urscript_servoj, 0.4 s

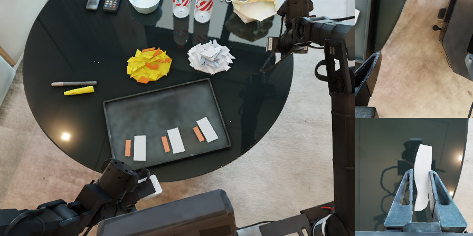R joints -10 139 -103 20 -3 9, 514 -429 72, 38 -13 -91, -32 -95 0, 17. L joints -49 102 -29 -8 -2 29, 174 91 102, 7 -34 -94, -98 -20 0, 99. Camera 103 6 819, 34 -9 -94, -25 -97 0
servoj([-0.1687, 2.4331, -1.8008, 0.3505, -0.0560, 0.1500]) # right
rq_move(212) # right
servoj([-0.8478, 1.7888, -0.5109, -0.1420, -0.0399, 0.4996]) # left
rq_move(2) # left

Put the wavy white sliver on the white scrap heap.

servoj([-0.0381, 2.4187, -1.8703, 0.4028, -0.1225, 0.2140]) # right
rq_move(255) # right
rq_move(1) # left
